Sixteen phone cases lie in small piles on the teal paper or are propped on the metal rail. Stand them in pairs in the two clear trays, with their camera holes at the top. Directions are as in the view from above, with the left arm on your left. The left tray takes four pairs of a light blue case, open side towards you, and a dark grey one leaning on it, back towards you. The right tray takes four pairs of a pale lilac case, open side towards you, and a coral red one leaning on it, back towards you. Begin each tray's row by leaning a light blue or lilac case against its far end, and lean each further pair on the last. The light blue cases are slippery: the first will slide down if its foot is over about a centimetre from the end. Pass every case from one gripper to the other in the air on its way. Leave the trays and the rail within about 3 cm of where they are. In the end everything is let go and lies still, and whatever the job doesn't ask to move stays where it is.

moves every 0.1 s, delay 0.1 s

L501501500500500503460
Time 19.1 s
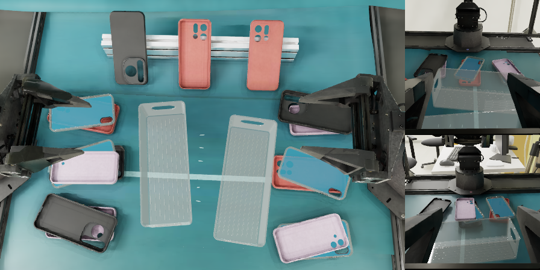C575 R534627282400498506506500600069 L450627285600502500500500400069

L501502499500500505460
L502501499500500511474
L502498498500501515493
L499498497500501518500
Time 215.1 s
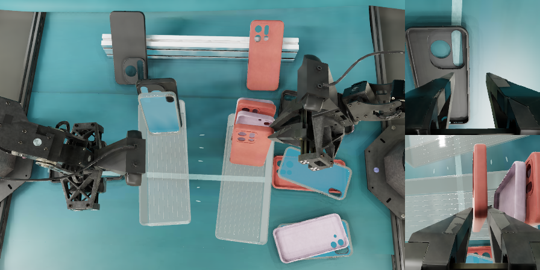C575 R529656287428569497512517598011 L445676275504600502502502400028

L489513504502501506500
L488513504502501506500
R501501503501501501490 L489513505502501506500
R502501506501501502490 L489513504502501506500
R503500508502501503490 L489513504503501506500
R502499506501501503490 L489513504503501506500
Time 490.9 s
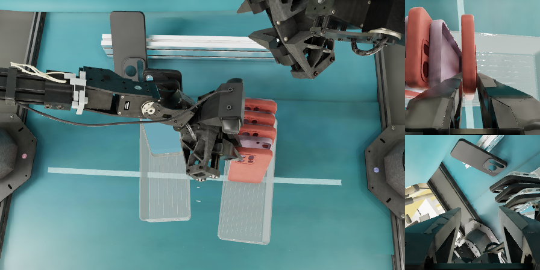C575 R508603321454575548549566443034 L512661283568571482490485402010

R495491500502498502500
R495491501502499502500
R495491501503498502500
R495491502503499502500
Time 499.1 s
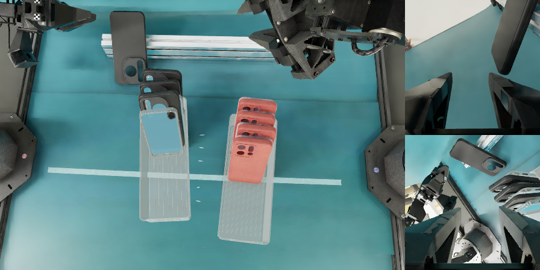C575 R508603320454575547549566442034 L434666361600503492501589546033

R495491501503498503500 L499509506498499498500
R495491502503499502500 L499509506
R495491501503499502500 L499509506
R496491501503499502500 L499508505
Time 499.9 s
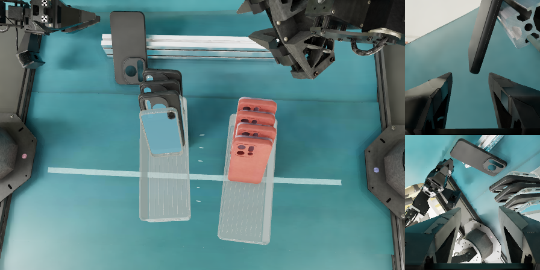C575 R508603321454575547549566443034 L434673364600503493501589545033

R496491501503499502500 L499503502
R495491501503499502500
R495490501503498503500
R495491501503498503500
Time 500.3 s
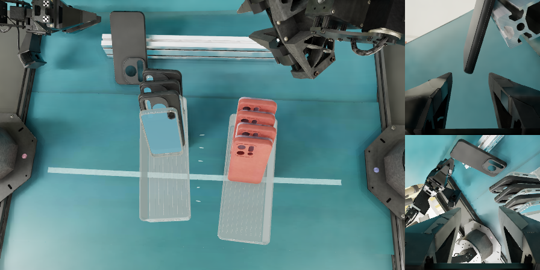C575 R508603321454575547549566443034 L434674365600503493501589545033

R495491501503498502500
R496492501503499502500
R496491501503499502500
R496491501503499502500
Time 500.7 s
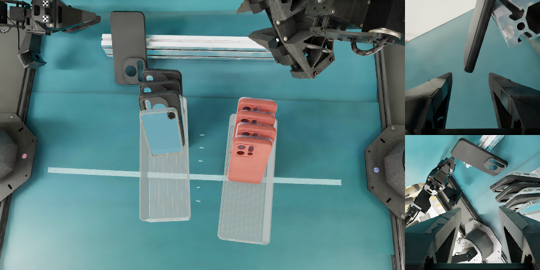C575 R508603321454575547549566443034 L434674365600502493502590545033

R496492500503498502500
R496491501503498502500
R495492501502499502500
R496491501503498502500
R496492501503499502500
R495491500503499502500
R495492501503499502500
R496492500503498502500
R495492500502498502500
R495491500502498503500
R496491501503499502500
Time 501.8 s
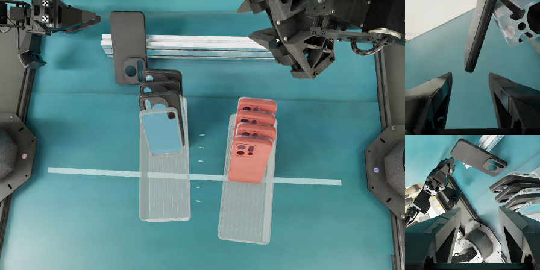C575 R508603320454575547549566443034 L434674365600501493502590544033

R496491502503499502500
R496491501503499502500
R495491501503499502500
R495492501503499502500
R495491501503498502500
R495491500503498502500
R495491501503498503500 L505500500499500500500
R495491501503498503500 L509500500498501500500
R495492501503499502500 L515502499497501500500
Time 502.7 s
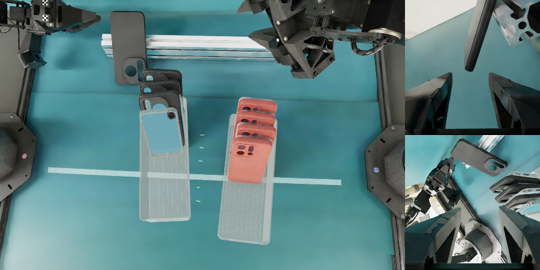C575 R508603321454575548549566443034 L434674366600501494502590543033

R496492501503499502500 L518503498
R497492501502499502500 L516502498
R496492500502498502500 L513501499
R496491501502499502500 L511502499
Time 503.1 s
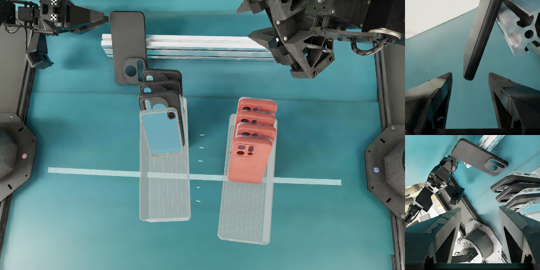C575 R507603321454575547549566443034 L439674365600501493502591541033

R496492501503499502500 L511502498
R496491502503499502500 L510501498
R496491501503499502500 L510501499
R496491501503499502500 L511501498
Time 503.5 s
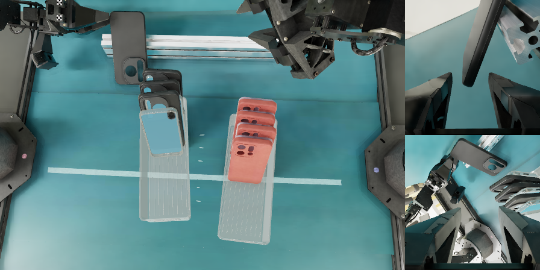C575 R508603321454575547549566443034 L441675365600501493502591541033

R495491501503499502500 L508501499
R495491501503498502500 L506501499
R496491501503498502500 L503501500500501500467
R495491501503499503500 L503501499500501500467
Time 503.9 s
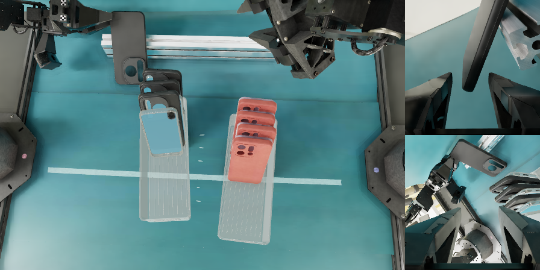C575 R508603321454575547549566443034 L443675365600501493502591541026

R495491501503498502500 L502500499500500500480
R495491501503498502500 L503501498500501500491
R496492501503499502500 L503500498500501500491
R495491500503498502500 L502500498500501500491
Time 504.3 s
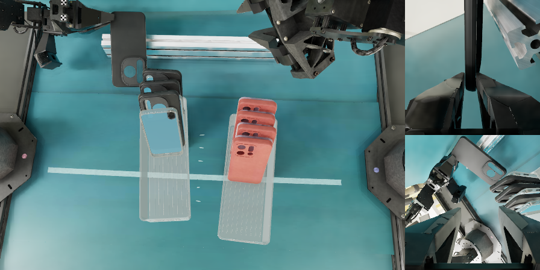C575 R508603321454575548549566443034 L443675365600501494502591541009

R496491501503498502500 L502500498
R496491501503499502500 L503500498
R496492500502499502500 L502500498
R495492501502498502500 L502500498
R495491500503498502500 L502500498
R495491501503498502500 L502500498
R496490502503499502500 L502501498
R495491502503499502500 L503500498
R495491502503499502500 L502500499
R495491501503498503500
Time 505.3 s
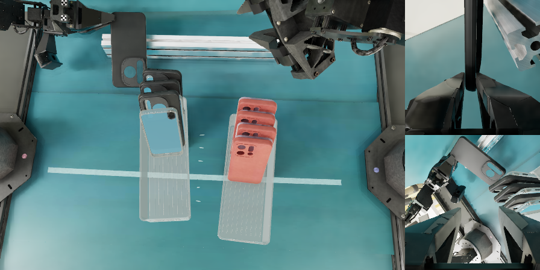C575 R508603320454575547549566442034 L443675365600501493502591541009

R495491501503498503500
R495490502503499503500
R496491501503499502500
R496491501503499502500
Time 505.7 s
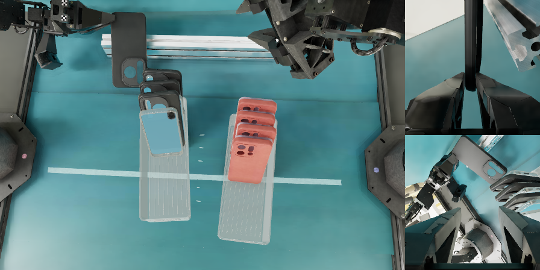C575 R507603321454575547549566443034 L444675365600501493502591541009

R496492501503499502500
R496492501503499502500
R496491501503499502500
R496492501503498502500
R496492500502498502500
R496491501502499502500
R496491501503499502500
R496491502503499502500
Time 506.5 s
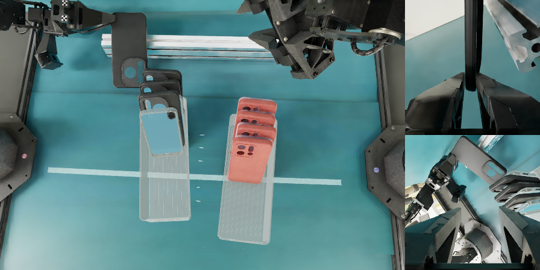C575 R508603320454575547549566443034 L444675365600500493503591541009

R495491501503498502500
R495491501503498502500
R496491501503499502500
R493486503503496503500 L499498499
R490480505503494503500 L498495499
R484474509504489503500 L493485497
R481470514504485503500 L488475495
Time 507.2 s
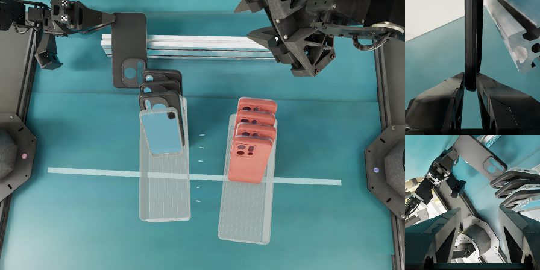C575 R506601320452575545552566446034 L444674365600501492503591541009

R478472516504483504500 L483466492
R478476517504483504500 L478463492500499500491
R483480513504488504500 L483472494
R482486513504488504500 L489475489502503501491
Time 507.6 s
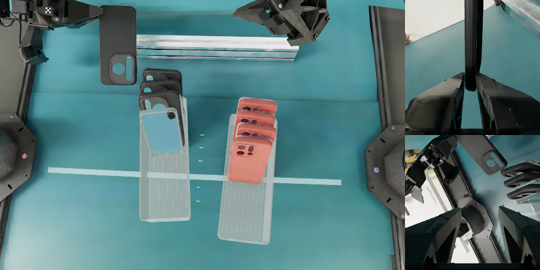C575 R501595324443574536561567458034 L439664363600501491503591541009

R479490513504484504500 L495475482503508503491
R478497516504482504500 L502477475506513504491
R479501518504483505500 L508481472508517504491
R482502514503488504500 L512485470509519504491
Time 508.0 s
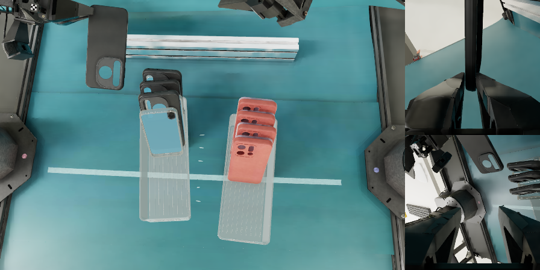C575 R495596326437573525568568471034 L438657356598504480505589545009

R486500510503491504500 L513486469510520505491
R491496506503495504500 L510488470510521505491
R494492504503498504500 L508489471510521504491
R496492504503499503500 L506490472510520504491
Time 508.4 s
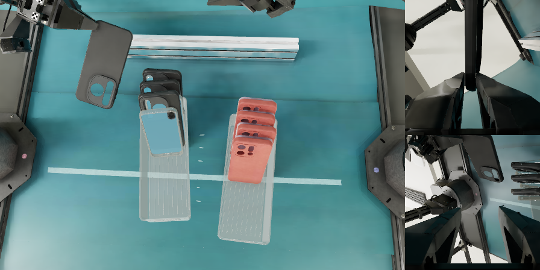C575 R492599328433572518569569478034 L443653346589513457513584552009

R497492504503499502500 L504491473510520504491
R497493505503500502500 L503491474510520503491
R498492504504500502500 L501492475510520503491
R498490504504500503500 L500493477510520503491
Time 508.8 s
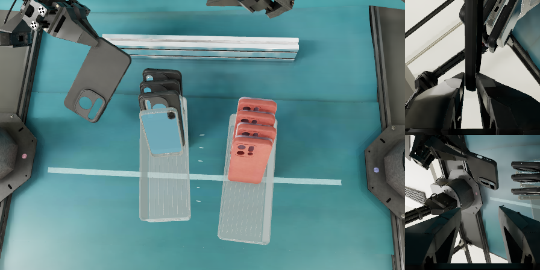C575 R491599328433572518569569478034 L445651336575522438523579556009

R498491503504500503500 L498494477511521503491
R497491503503499503500 L497495479511521503491
R498491502503500503500 L496495480511521503491
R498492503503500502500 L495496482510520502491
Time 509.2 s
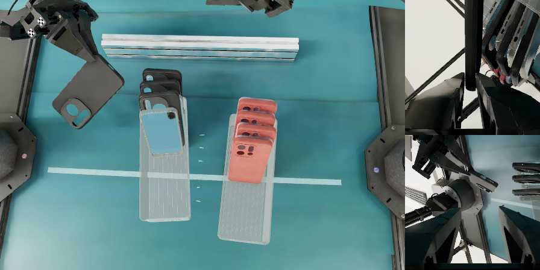C575 R491599328433572518569569478034 L444650328556533424535574557009

R498492503503500502500 L494495483510520502491
R498491503503500502500 L493495486511520502491
R498491503503499502500 L493496487511521502491
R498492503503500502500 L492497489511521502491
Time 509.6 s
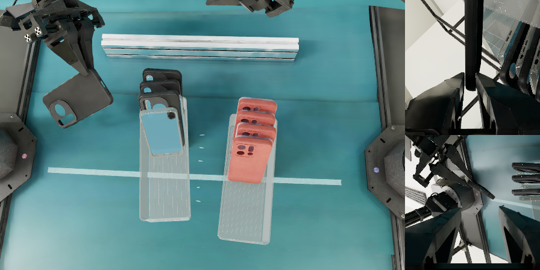C575 R491599328433572518569569478034 L443650322534543416547570554009

R498491503503500503500 L492497490510521502491
R497490503503500503500 L492497492511521502491
R498490503503500503500 L492498494511520502491
R498490503503500503500 L492498496510520502491
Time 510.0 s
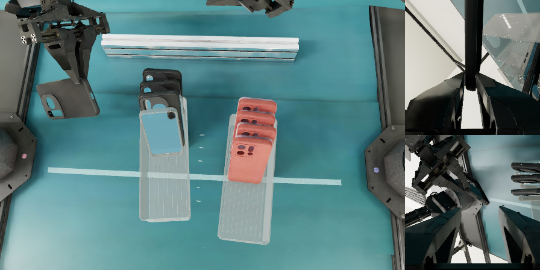C575 R491599328433572518569569478034 L440649318510553416559565548009

R498491502503499503500 L492499497510521502491
R498491503503500503500 L493499499510521502491
R498490504504500503500 L493500501510521503491
R498491504504500502500 L494500503510520503491
